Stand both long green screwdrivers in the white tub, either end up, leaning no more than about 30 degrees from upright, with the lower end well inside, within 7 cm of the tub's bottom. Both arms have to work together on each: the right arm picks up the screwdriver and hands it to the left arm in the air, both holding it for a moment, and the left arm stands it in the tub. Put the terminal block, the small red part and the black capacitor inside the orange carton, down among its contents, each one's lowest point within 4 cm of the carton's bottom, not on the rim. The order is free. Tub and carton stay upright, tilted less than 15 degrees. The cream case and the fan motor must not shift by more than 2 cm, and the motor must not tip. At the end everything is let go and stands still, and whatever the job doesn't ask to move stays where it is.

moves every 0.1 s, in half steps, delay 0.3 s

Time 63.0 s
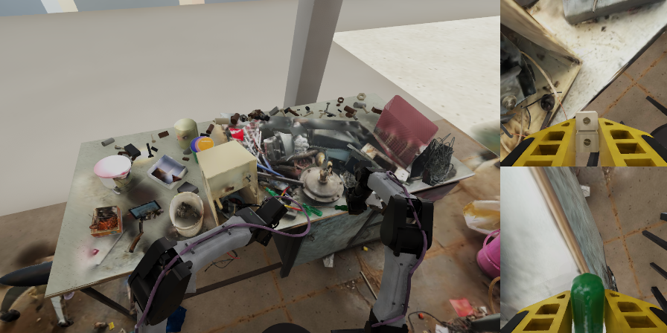C548 R609713386504599509495510401022 L507689349504587548585523452016

R518494499 L445462438491526517490
R524494500 L436460445491526517490
R529492499 L429460454491524517490
R529492499 L424464459489522516490
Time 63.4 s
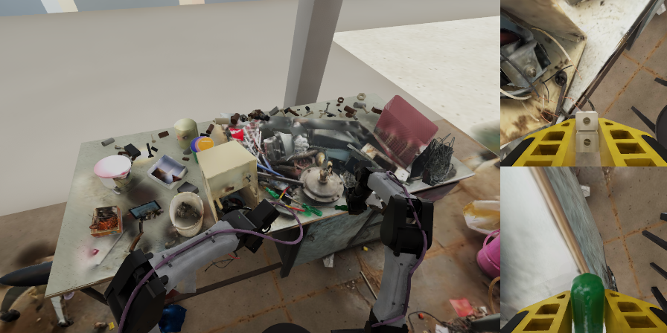C548 R609713386504599509495510401022 L499683341503589546576528441016

R523480498 L417466462489522514490
R515470496 L417466464489522514490
R512464498 L420470466490522512490
R511446496 L419470472492522511490
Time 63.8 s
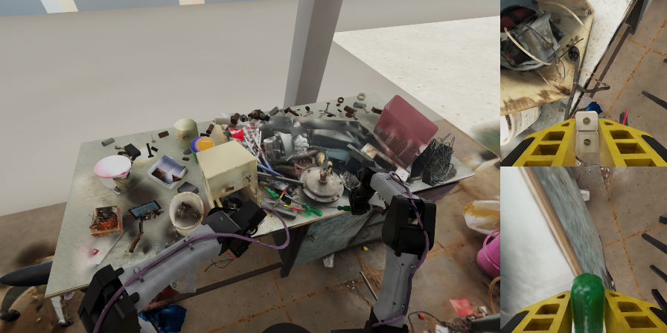C548 R613713385505599509494509401022 L490678337501590544569531435016

R509428497505498505490 L419472476492520511490
R507420497505498505490 L425476477492520511490
R493404491509496508490 L427478488493518507490
R478396484511494510490 L428482494491516505490
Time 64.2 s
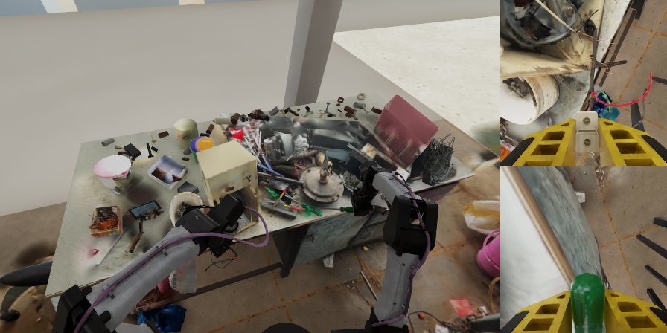C548 R614712383505600505494506400022 L475672335498591542562534429016

R455404476510492516490 L425484502491514503490
R436420473508490524490 L428482504493514503490
R418442468506488527490 L432480507496516501490
R405458464503486531490 L435476511498516500490
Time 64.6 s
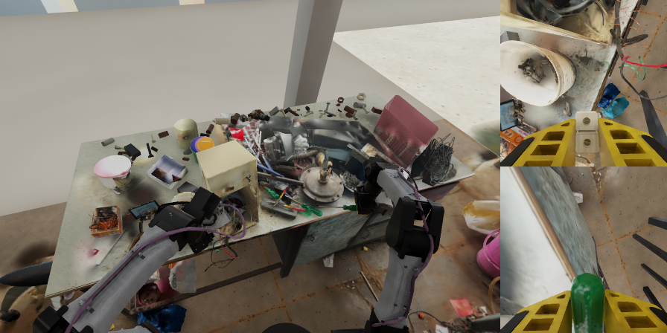C548 R615704381505600506494506400022 L463670336495591541558535427016

R400460465503486531490 L436474518500516498490
R402454469505488533490 L439472522501514496490
R405448472507490532490 L441472527503514494490
R406448470507492532490 L442478531501514494490
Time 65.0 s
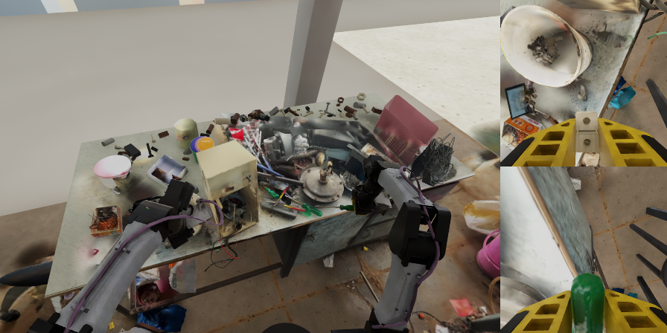C548 R604699375496600505499505400022 L446669339492593537556535425016

R408448468507494532490 L440488532501516496490
R412448469507494532490 L439492534501516496490
R429454476506496527490 L459490530503514494490
R431454476506496527490 L458488533505514495490
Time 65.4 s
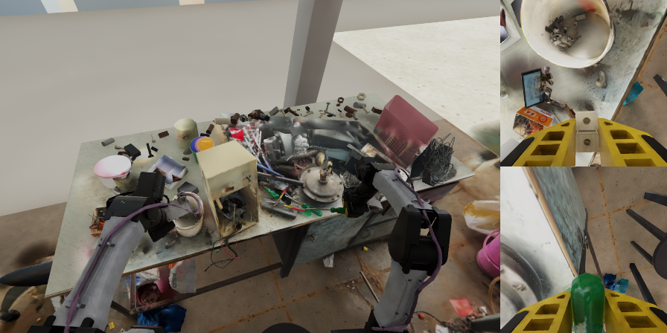C548 R594696371488599505503505400022 L435667342492592537556535425016

R429452476506494527490 L453488539507514495490
R435456477504494525490 L458488535507512495490
R433452477506494525490 L451494536507512497490
R435452475504496527490 L449498538507514497490
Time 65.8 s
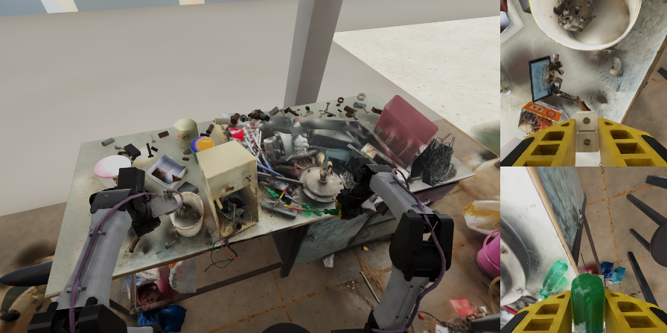C548 R586693367480598505505506400022 L424668345493593535554533423016

R434454473504496527490 L438500542507512497490
R431450474504494527490 L432506543507512497490
R430452472504494527490 L436510544507512497490
R430450472504494527490 L436510544507514497490
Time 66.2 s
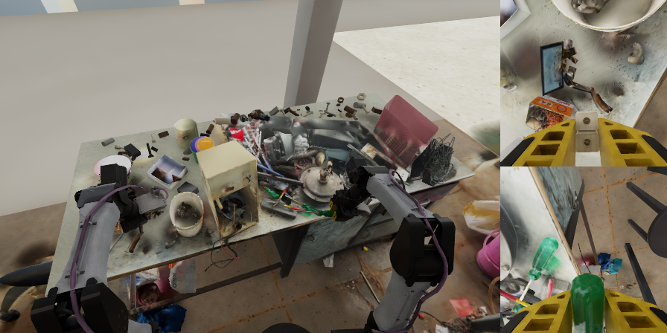C548 R579690364474596504508506401022 L413670349493593535553533422016

R430452470504494527490 L436512544507514497490
R432450470503494529490 L434514544509514497490
R432452470503496529490 L434518542509512497490
R445456479502496525490 L460508534509512497490
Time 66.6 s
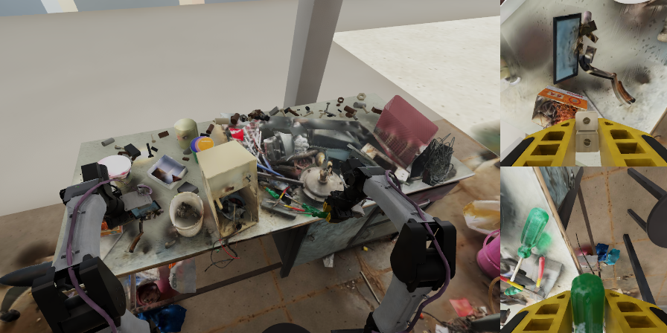C548 R571687361468595504510507401022 L399674353493594534551533421016

R443456478504496525490 L460510536509512497490
R439454478504496525490 L455512537509512497490
R435450475504494527490 L443516539507510497490
R427446474505494529490 L435526538506508499490
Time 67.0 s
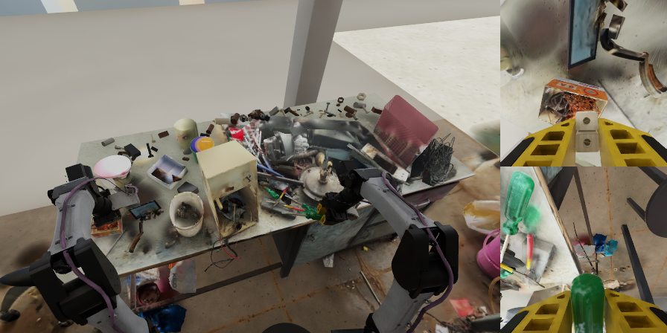C548 R565685358463593502512507401022 L388679356493594534549533419016

R426446471505494531490 L437528538504510499490
R432450472503494529490 L449522536507510497490
R429448474503494529490 L447522538507510497490
R427448474503494531490 L445528535507510497490
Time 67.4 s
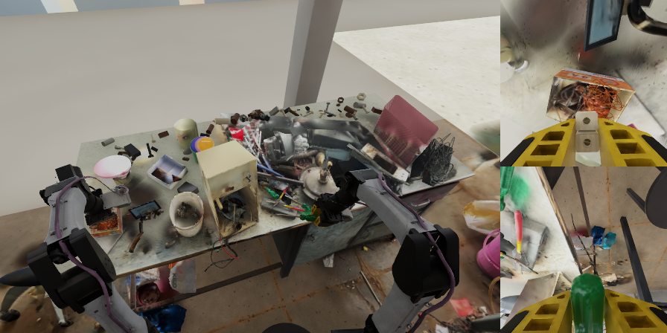C548 R557682354457590501514508401022 L376684360492594534546533418016

R433450475503494529490 L454524533507510497490
R428446470503494531490 L465538527505508497490
R422444469505494533490 L476548524505508495490
R435450475503494529490 L488534524507508495490
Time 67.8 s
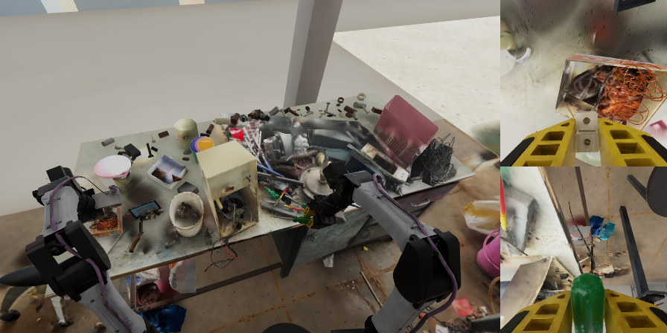C548 R550680351452588499516508402022 L366689364491594534544534417016

R435448475503494531490 L494534521507506495490
R439448478503494529490 L501528520507504495490
R437448475503494529490 L505530517507504495490
R447450479504494527490 L510534512505504493490
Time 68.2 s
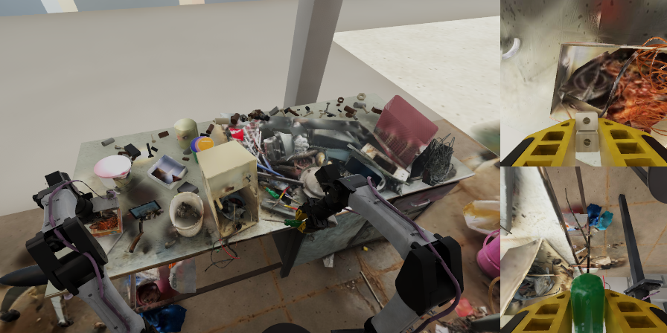C548 R542677347447585498518509402022 L361696365492594533543533416016

R454452482504496527490 L513538508504504490490
R460454483502496525490 L513534508504502490490
R459456481502494525490 L512530510504502490490
R459454481502494525490 L513530508502502490490
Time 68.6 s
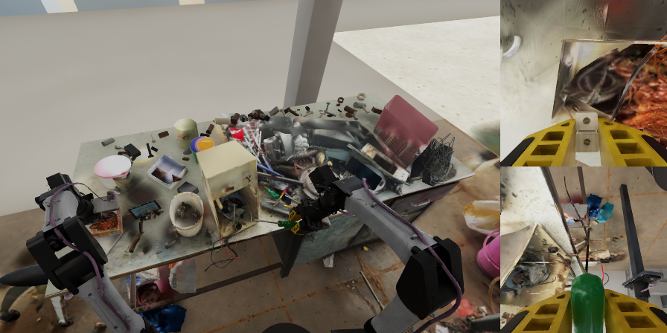C548 R536675345443582497519510402022 L360699366490593535541536416016

R461454481504494525490 L513528508502502490490
R463454482504494523490 L513530506502502490490
R463454482504492523490 L515530505502502490490
R464454484502492523490 L515528505502502490490
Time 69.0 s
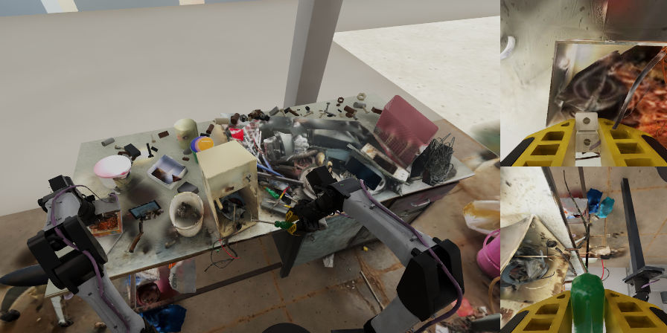C548 R533674344441581497519510402022 L360701367490593536541536416016

R472458487503494521490 L515522505502502490490
R475458490503494521490 L513518506502502490490
R477458490503494521490 L513516506502502490490
R477460490503494519490 L515516505502502490490
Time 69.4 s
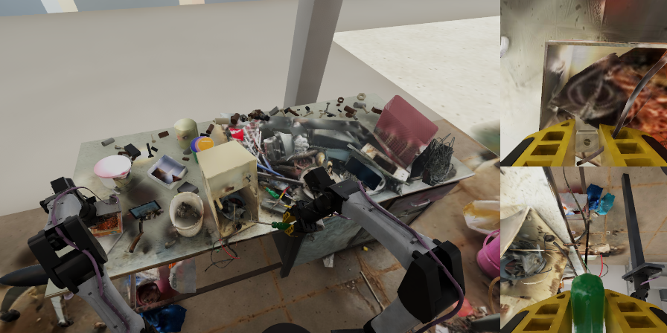C548 R531674342439580496519510402022 L360703367490593536541536416016

R479460490503494519490 L515516505502502490490
R481462491503494517490 L513512504501502492490
R485468493504496515490 L510508504501502494490
R488480496502498511490 L508504501
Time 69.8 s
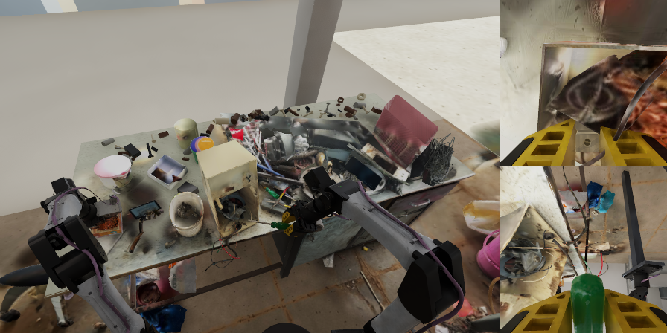C548 R530672342437578496519511402022 L360705367492593536541536416016

R492490501 L504502501
hold
hold
hold
